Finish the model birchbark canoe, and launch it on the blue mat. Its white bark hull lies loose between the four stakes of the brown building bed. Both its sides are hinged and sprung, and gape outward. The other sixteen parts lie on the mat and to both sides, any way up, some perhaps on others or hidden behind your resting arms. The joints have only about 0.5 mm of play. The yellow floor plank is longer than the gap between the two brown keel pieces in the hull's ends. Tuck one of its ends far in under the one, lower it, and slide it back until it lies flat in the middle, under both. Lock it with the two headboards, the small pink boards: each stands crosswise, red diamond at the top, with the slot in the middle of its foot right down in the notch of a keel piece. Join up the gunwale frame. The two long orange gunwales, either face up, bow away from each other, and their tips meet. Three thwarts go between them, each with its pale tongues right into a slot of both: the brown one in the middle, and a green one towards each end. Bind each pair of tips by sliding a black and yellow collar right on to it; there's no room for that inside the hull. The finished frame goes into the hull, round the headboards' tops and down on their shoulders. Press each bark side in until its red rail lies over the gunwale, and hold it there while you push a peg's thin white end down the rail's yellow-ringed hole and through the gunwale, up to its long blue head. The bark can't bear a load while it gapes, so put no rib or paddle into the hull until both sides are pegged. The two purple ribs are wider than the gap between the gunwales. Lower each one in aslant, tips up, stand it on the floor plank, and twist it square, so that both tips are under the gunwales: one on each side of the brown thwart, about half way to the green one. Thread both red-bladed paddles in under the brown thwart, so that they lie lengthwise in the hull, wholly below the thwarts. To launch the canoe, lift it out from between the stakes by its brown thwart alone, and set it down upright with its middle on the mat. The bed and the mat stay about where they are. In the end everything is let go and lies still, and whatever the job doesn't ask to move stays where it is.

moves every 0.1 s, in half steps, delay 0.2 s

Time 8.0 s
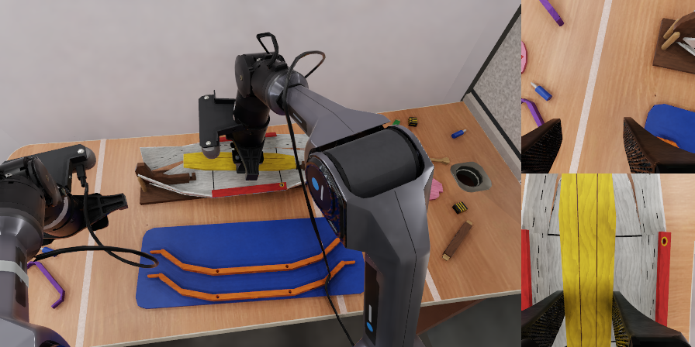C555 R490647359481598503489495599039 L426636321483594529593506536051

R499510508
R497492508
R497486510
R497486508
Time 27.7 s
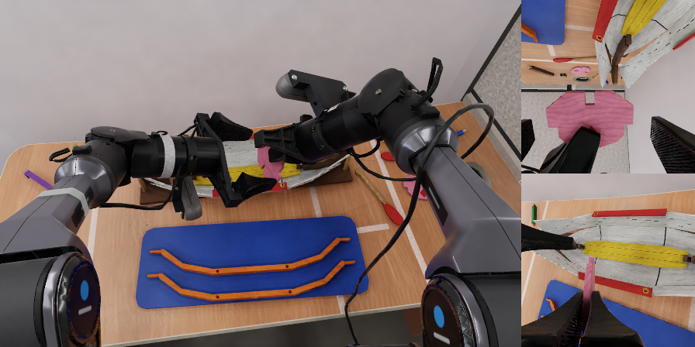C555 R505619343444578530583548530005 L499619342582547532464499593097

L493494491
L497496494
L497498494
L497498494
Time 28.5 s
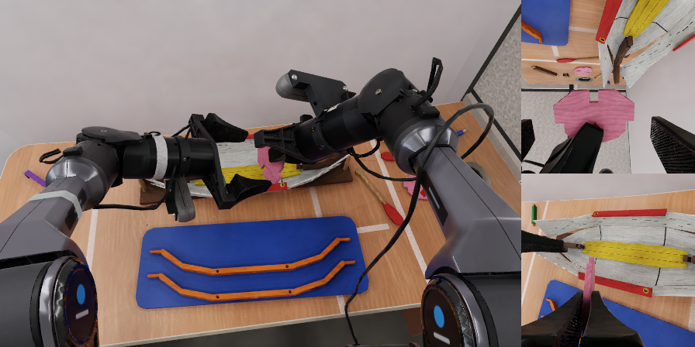C555 R505619343444578530583548530005 L497618341582548531465500594097

hold
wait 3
L471506493514508522500
L439514484526516543500
R525524529512510483496 L414520477536524560500
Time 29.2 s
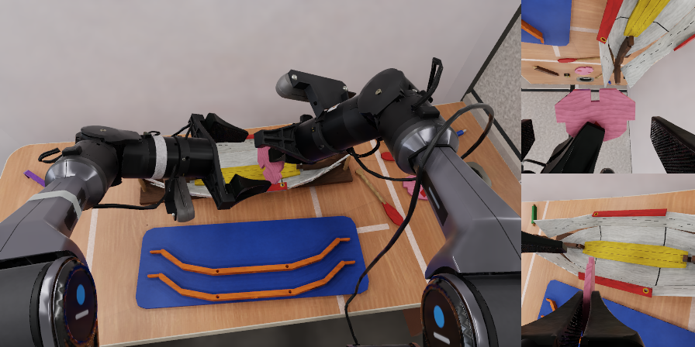C555 R505619343444578530583548530005 L497618340582548530466499594097

R551548555524522466496 L404524474540530566500
R573566576533532453496 L402526472539534568500
R578576580535536449496 L400526472537538570500
R573580578535534451496 L400526474533542572500
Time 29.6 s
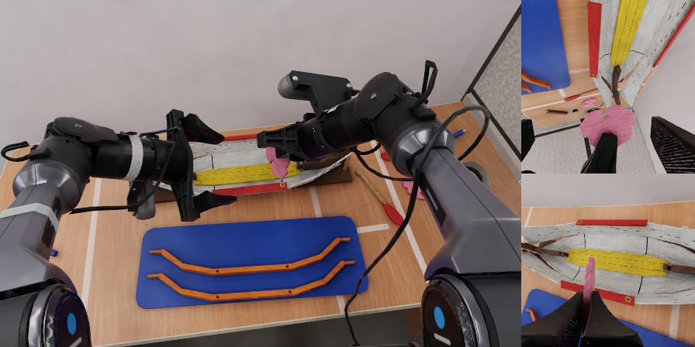C555 R509622348455580540589536528005 L483621337568566532483473595097

R567582573533530455496 L398526474531544571500
R543572551523520472496 L396526475529546571500
R519560528513510487496 L394526477525546571500
R503538510506502497496 L394526477521550572500
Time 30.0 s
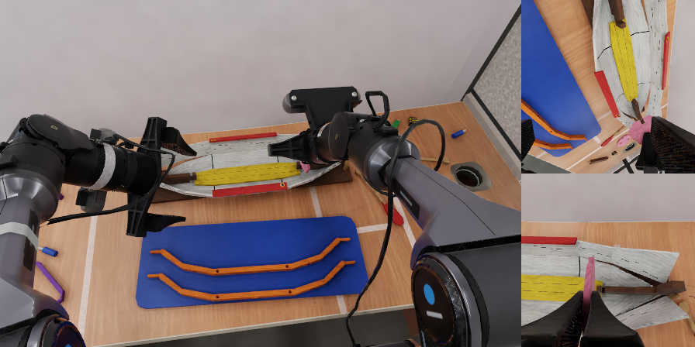C555 R520634359484580558598508516005 L469624332550581531514457589097

R498520504 L394526477519550572500
R496510502 L394526477513552572500
R496508500 L394528477509554573500
R496510500 L394530475503554573500
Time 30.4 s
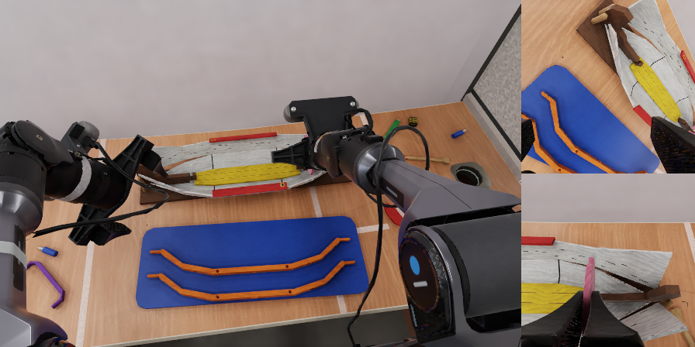C555 R523640362492578563599501512005 L451628327523592530558462572097

R496508498 L394530475501554570500
R498508498 L407532481498548562500
R498506498 L421532486495542552500
L452522493497528534500
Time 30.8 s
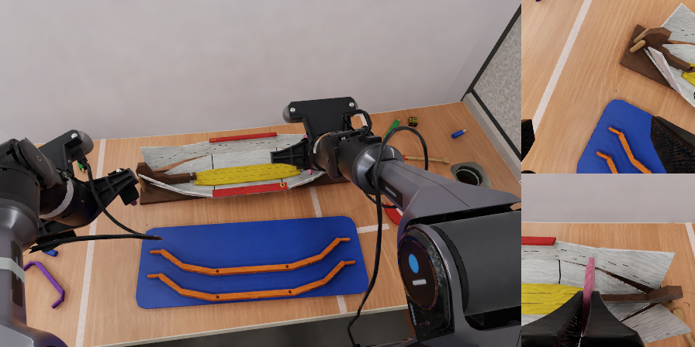C555 R523641362491577563599501512005 L434632322497596529586488549097

L476512500500516518500
L490508503501506508500
L496506504
L496506504
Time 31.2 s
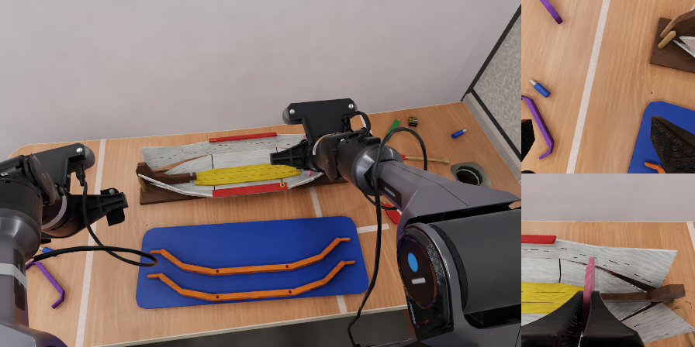C555 R523641362491577563599501512005 L427635320485595528593504536097

L496504504
L498504504
L500502504
hold
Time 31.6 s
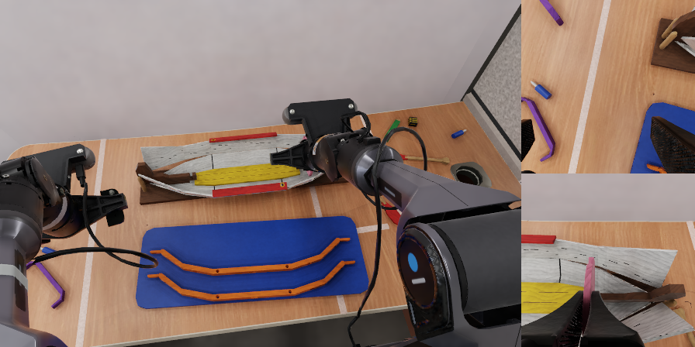C555 R523641362491577563599501512005 L427635320484594529593505536097

hold
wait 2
R500506500
R500510502
R500514502500502498496
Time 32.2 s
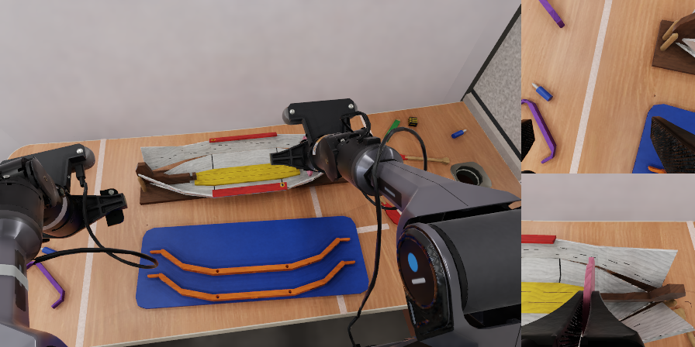C555 R523641362491577563599501512005 L426635321483594529593506535097

R500514502
R500512502
R500508504
R499504506
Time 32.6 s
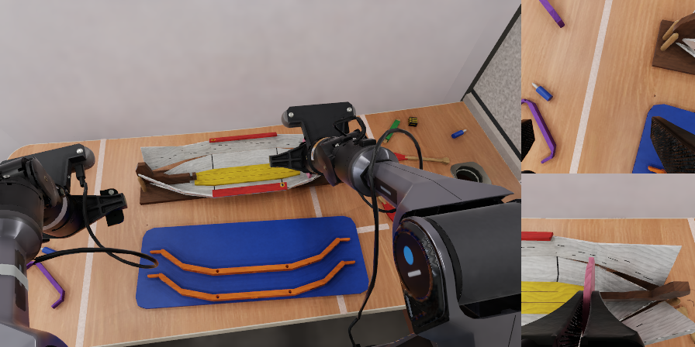C555 R523644362493578563599500511005 L426635321483594529593506536097

R501504508496500500496
R501506510490500499496
R503504512478500498496
R503500512466502497496
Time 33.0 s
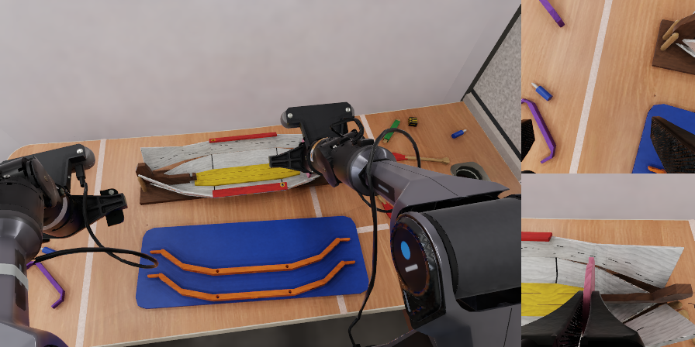C555 R522644363492578563599500512005 L426635321483594529593505536097

R495500508471502487496
R492500503480502480496
R490502501491502473496
R492502499497502468496
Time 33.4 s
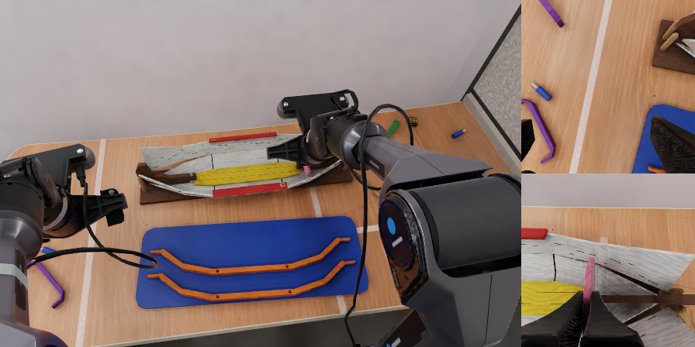C555 R522645365496586551599498512005 L426635321483594529593505536097

R496502498501504470496
R500502498503504474496
R502502500502504478496
R502506500501504486496
